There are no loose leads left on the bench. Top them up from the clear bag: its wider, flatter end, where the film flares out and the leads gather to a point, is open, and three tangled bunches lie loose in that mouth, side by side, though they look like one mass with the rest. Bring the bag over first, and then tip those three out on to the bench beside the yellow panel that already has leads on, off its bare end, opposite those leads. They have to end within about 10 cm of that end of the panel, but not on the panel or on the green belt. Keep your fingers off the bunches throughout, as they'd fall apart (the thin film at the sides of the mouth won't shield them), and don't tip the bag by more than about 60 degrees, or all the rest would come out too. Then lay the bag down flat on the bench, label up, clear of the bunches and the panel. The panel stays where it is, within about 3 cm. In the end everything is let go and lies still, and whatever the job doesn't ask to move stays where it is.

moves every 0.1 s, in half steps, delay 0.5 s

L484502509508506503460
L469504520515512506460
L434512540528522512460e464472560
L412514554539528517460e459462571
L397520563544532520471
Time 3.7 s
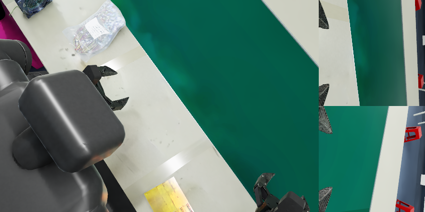C574 R594787277553559561577498436095e481746212 L474816359574558534543498410095e362725309

L396518560544534520481
L393520565546534522491
L394520566546534522500
L396520564546534522500
L394518566544532520500
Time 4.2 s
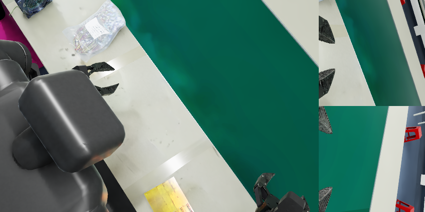C574 R594787277553559561577498436095e481746212 L461817368576555535526523406045e356720319

L394516566545532519500
L396516567545532519500
L403516567544532520500
L406514567542532519500
L431512547531524514500
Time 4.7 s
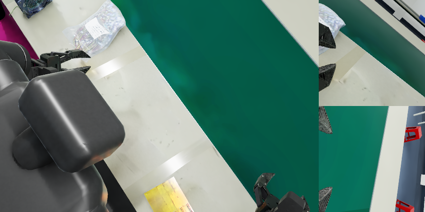C574 R594787277553559561577498436095e481746212 L433821385577554534487566426031e352713335

L453510533520514509500
L481504514509508504500
L494504505
hold
hold
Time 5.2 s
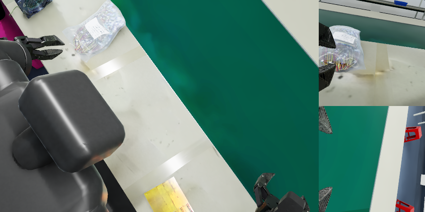C574 R594787277553559561577498436095e481746212 L411824400578553533461583460031e355711346

hold
hold
L509506504
L517512507
L531522511
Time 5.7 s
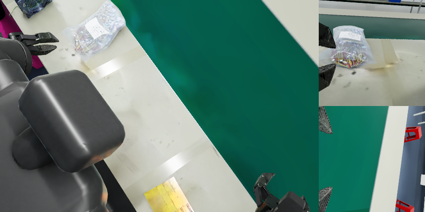C574 R594787277553559561577498436095e481746212 L407825402578553532457584467031e357713350

L537530513
L543530515
L544530513
L538520512
L534510511
L526500511
L524494507
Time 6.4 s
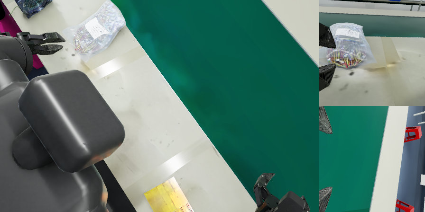C574 R594787277553559561577498436095e481746212 L412830405578553532456584468031e360717351

L520488506501498498469
L513486506501498498470
L504490501498500499479
L500494500
hold
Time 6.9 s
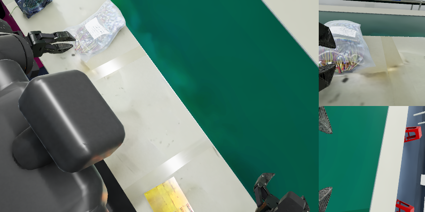C574 R594787277553559561577498436095e481746212 L420833408578553532456584468031e365721352

hold
hold
hold
hold
hold
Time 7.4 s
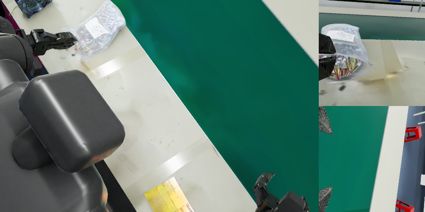C574 R594787277553559561577498436095e481746212 L423831409579553532457584468003e364720352

R488502504499496497493 L505490503
R478506507500492493493 L507482507
R449516514500482486494e467484446 L515464513
R426526520500476483500e459476426 L521450519
R408542514495472482500 L525442520
R402540520497470479500 L525444517
R400540522497468479500e477466434 L526454494497502498499
R402542520497468479500e495466433 L529462476493506495499
R400540519497468479500 L531472448488510492499
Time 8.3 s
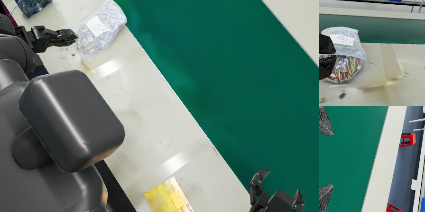C574 R589786280552553567582491443088e477744207 L425826411578553532457584467002e361717352

R399540520497468479500 L534476436486510488499
R404536524499468477500 L534482426483510489499
R408534522499468477500 L535482427483510489499
R407534523499470477500e519494486 L536484423483512489499
R408532524500470476500 L536484423482512488499
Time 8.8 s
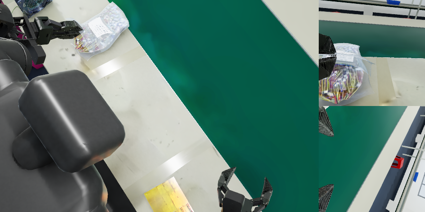C574 R566793287543542580590472467088e470737192 L432815410580552529458584465002e356709353

R407532526500466476500 L537486421485512490499
R413528525499468477500 L539488422490512493499
R414526526500470476500 L539492418495512497499
R411524527501468477500 L537498414497512498499
R411526527500468476500 L538498412497512498499
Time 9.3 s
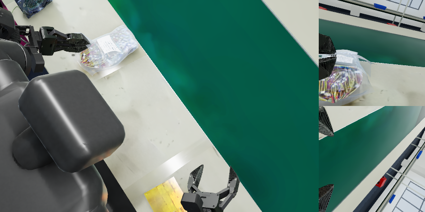C574 R542800293528534590587451492088e471735188 L440810393587547514462582457002e354707352

R416524527501470474500 L540498413498512499499
R414524531501470477500 L540496413498512499499
R415526532501468477500 L541496412497512498499
R427524540501468477500 L542496415497512498499
R436526544501470477500 L543494416498512499499
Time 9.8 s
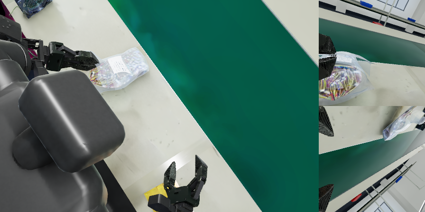C574 R518807300508530595572432516088e476736189 L450808374589545502461581457002e354707350

R450524548503474478500 L544492418499512497499
R458526547502476479500 L543492416498512496499
R475518536502482487500 L534494436498508496499
R485510526501488491500 L527494453499506497499
R494504513501494496500 L516496477
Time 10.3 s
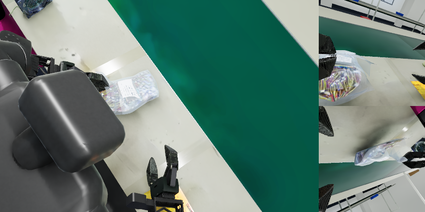C574 R497815307487531594547418533088e480739194 L459808354589546492455580461002e353710345

R495500507 L510494490
R499500502 L505496496
L505498496
L505498496
L503498495
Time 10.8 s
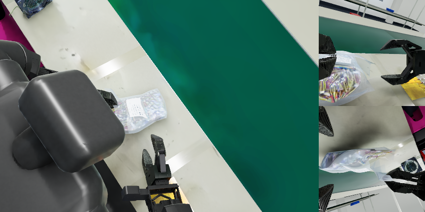C574 R489820315476532592530413539088e485742202 L466808339588545485453581465002e354713341

L501498496
hold
hold
hold
R495504514
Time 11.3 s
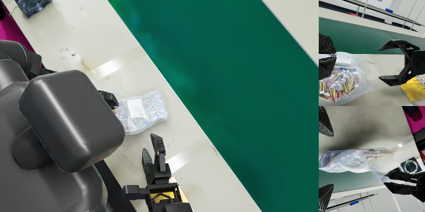C574 R489820316476532592530413539088e485743203 L466808338588545485453581465002e354713341

R492508526500496500500
R486512549502492501500
R485516565502490501500
R482514575502488504500
R482514575502488504500
R490512561502492501500
R493506546502494501500
R497504522e523498523
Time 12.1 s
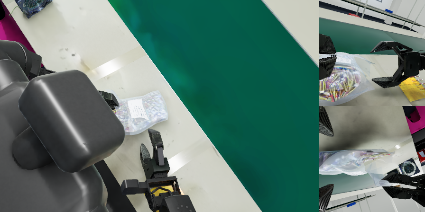C574 R486823322472532591529413540088e487744209 L467807338588544485453581465002e354713341

R502500508e517498504
R501504496
R503504495
R504504498
R504504498
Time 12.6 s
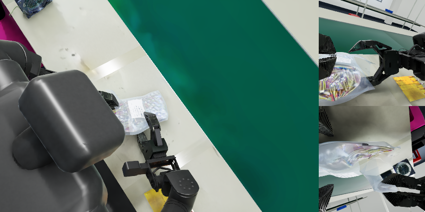C574 R482825337465529589529413540088e493746226 L466807338588544485453581465002e354713341

R504502498
hold
hold
hold
hold
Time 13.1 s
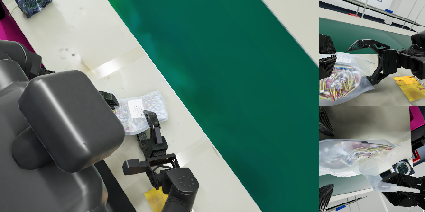C574 R482826336464530588528413541088e494746227 L466807338588544485453581465002e354713341

R498500503503502499460
R497502508504502501460
R491506506506502502460
R493504510506502502460
R493502510503500502460
R493502507500498500460
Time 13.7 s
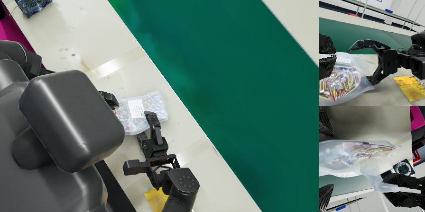C574 R483826337465529589528413540083e495746227 L466807338588544485453581465002e354713341

R494500505500498500460 L499498497498500499526
R495500504500498500460 L497496498498500499526
R500494493505504496490 L485496507501498503521
R505490482511510491490e493500454 L478494511502498501509
R516486452519522486490e480498423 L459486521
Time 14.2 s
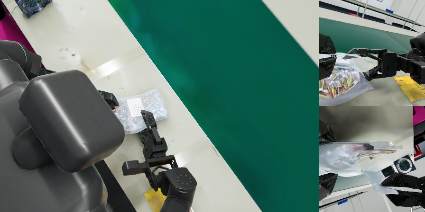C574 R482827337466526591530412536046e495746230 L466808338588545486453581465003e354713341

R516484431522526481490 L444480525
R516490409516528484490 L438480545
R523490402512532486490 L439482560
R534490397510536485490 L443486577
R531492395507534486490 L444488583
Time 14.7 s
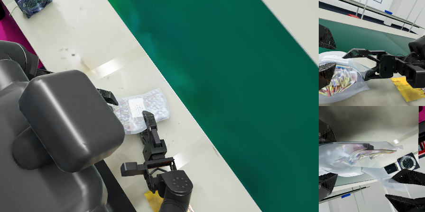C574 R485825336474521594527408528046e493746225 L464805337589543485454581463027e352710342

R531492395507534486490 L446488586
R535492396506534485490 L447488585
R533498399501534484490 L459492567
R532500401497534483490 L472498548
R533502402494534484490 L485500529
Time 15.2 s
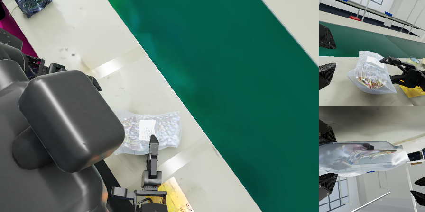C574 R494822314505510599516402509046e482743204 L450798349589543484455581463028e349699349

R532502403492532483490 L493502517
R534502404492532483490 L498502511
R536504406492532483490 L498502511
R524504429495526487490 L498502511
R517502451497518491490 L499502509
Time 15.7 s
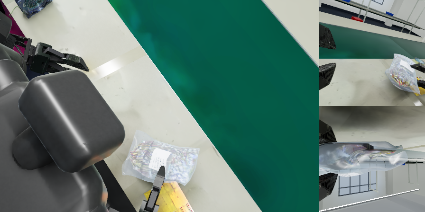C574 R504821288536505593501400505046e470739195 L441795363589543484454581463028e350693356

R507498478501508496490e504502501 L500500507
R505498493e509500497 L501500506
R498496506
R501496503
hold
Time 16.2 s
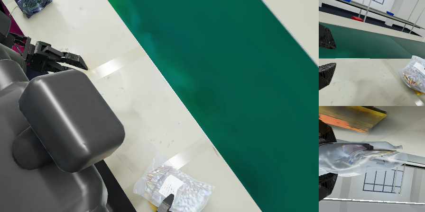C574 R512822267559503581489401512046e462737193 L441795363589544485454581464028e350692356

hold
hold
hold
hold
hold
R497498501496502495490
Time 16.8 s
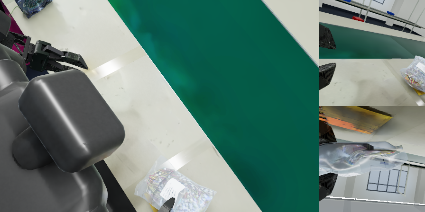C574 R513822265561503579488402513046e462737194 L441796364589544485454581464028e350692356

R494496501492502490490
R483494503487504484490
R479492505484506477490
R473490508484506477490
R474488509483504476490
R475482512481504475490e485502514
R473478515481504475490e489500509
R470476523481498478490
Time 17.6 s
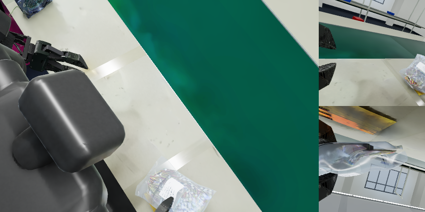C574 R512820265563501578477405520046e460737195 L441796364589544485454581464028e350692356

R474476521481500478490
R481480514486502481490
R483488510491502489490
R493496503496500495490
R496500499e506502499
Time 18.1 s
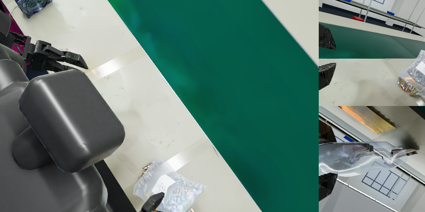C574 R506815268565499576456418537046e455738199 L441796364589544485454581464028e350692356

R507502493501502503490
R517498490501500503490
R533498477504500505490
R540498467506500509490
R545496463506502509490
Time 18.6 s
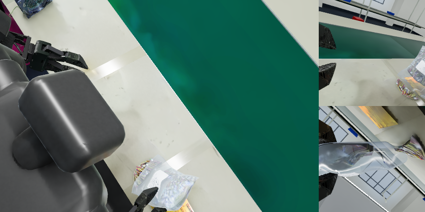C574 R503812270564498577446427543046e453737201 L441796364589544485454581464028e350692356

R545498463506502509490
R535498470505500506490e532492471
R527496478502500504490e527494478
R512496493
R504498498
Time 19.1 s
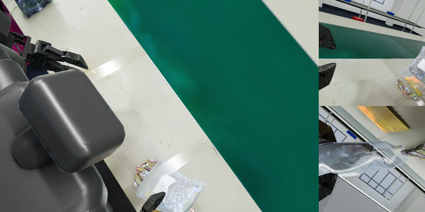C574 R509811266564499577450423540046e457736196 L441796364589544485454581464028e350692356

hold
hold
hold
R496500509504496508490
R491498523507492515490
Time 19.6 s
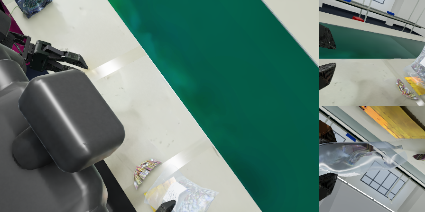C574 R516811261564499577454420538046e463734189 L441796364589544485454581464028e350692356

R484492548512482525490
R479488566518474537490
R479488577514468536490
R478490585509466533490
R475496597501462527490
R473504603496460524490
R475502607495458521490
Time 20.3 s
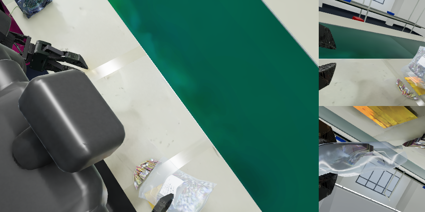C574 R513811268557503582465411528046e467732185 L441796364589544485454581464028e350692356

R478504606494458520490
R484506605494460513490
R485510606493462507490
R484516605491462503490
R482516604492462502490
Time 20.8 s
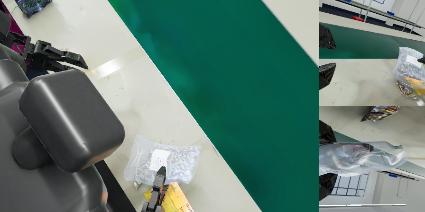C574 R504813291524516596486403519046e483731182 L441796364589544485454581464028e350692356

R485518604493464500490
R485518606493464500490
R483518607491464499490
R485516606492464497490
R490516583496474499490
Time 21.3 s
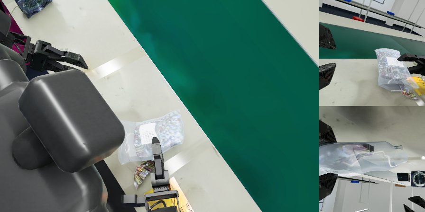C574 R495819317482527595489404526046e501737199 L441796364589544485454581464028e350692356

R496516563497484498490
R497516532497492498490
R498508518
R498502506
R498500503
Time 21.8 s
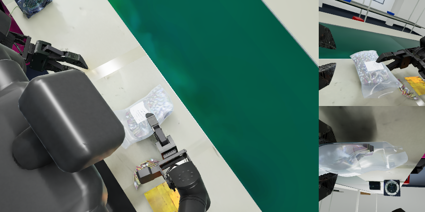C574 R489826336456535583481406529045e510741225 L441796364589544485454581464028e350692356

R498496506
R498496506
R498496506
R498496506
R499498504
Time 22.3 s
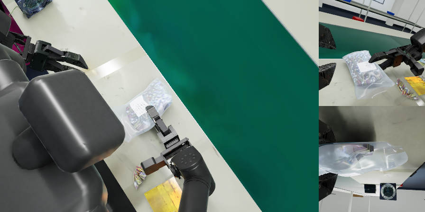C574 R489829341452537580478407530045e511740238 L441796364589544485454581464028e350692356

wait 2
R499502502494498498530
R499506502489498495530
R503512495484496491527
R507520486481494492512
R518512474487496494500
